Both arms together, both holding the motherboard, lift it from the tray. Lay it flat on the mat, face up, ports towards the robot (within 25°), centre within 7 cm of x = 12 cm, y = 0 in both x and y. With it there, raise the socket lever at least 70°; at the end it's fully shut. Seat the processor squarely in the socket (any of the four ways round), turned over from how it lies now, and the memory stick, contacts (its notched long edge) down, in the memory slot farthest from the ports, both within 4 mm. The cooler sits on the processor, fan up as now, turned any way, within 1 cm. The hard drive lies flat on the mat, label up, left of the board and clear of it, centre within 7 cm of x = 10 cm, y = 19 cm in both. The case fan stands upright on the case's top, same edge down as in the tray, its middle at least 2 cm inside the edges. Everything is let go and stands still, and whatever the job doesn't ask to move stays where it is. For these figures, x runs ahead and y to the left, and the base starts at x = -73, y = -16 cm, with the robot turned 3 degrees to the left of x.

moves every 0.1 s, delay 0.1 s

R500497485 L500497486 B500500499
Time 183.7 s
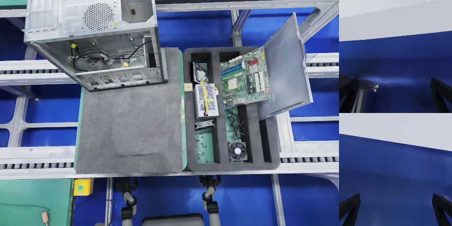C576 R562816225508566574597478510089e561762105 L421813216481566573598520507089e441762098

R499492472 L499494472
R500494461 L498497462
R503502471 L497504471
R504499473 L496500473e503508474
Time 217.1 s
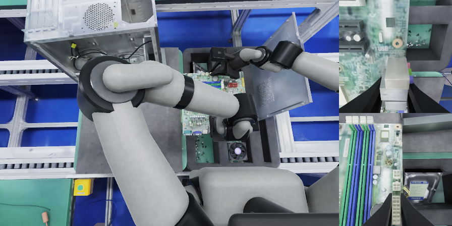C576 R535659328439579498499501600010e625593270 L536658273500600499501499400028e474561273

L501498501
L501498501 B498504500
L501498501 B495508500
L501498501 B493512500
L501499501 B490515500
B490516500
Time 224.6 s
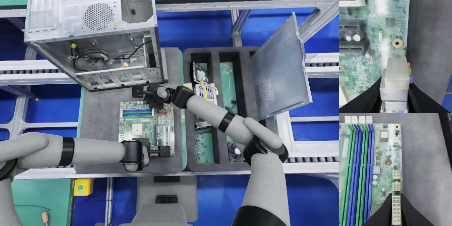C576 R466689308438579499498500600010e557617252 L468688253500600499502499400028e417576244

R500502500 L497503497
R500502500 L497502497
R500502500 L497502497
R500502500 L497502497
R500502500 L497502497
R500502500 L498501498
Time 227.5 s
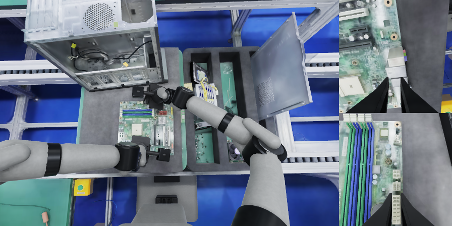C576 R466690308438578499499500600010e557617252 L468680253500600499480499402014e418565238

L498498507501519500500e498493493
L498498506500519500500
L495498504500518501500
L497497508501518500500
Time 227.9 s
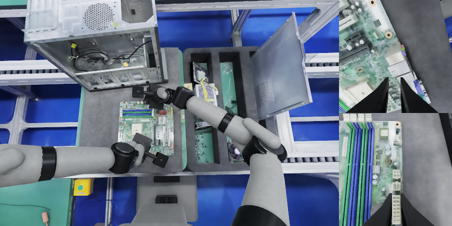C576 R466690308438578499499500600010e557617252 L468680255501600499453500412014e418562236

L496498510501518501500e497495494
L496498509500519501500e495498495
L496498508500518500500
L495499508500518500500
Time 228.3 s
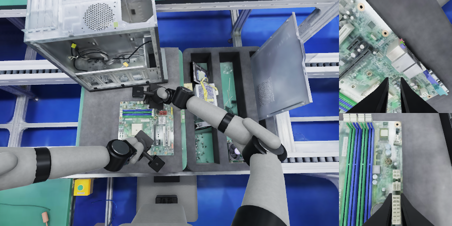C576 R466690308438579499499500600010e557617252 L468680258501600499430500428014e418560234

L493499508501518501500
L494498509501518501500e494501497
L495498508500518502500e491504498
L496499508500517501500
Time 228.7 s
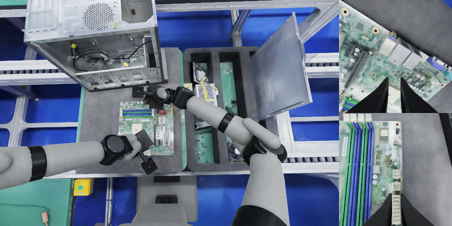C576 R466690308438579499499500600010e557617252 L466680259500600499413499450014e418560233

L497499509501518500500
L497499509501518500500
L498498509501519500500e495505502
L498498509500519500500e493507502
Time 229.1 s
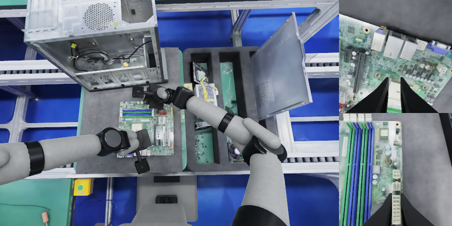C576 R466690308438579499499500600010e557617252 L465680262500600500403500476014e417561234

L497501509500517500500
L495504509500517501500
L499506507500510500500
L502507505500503499500e494512506
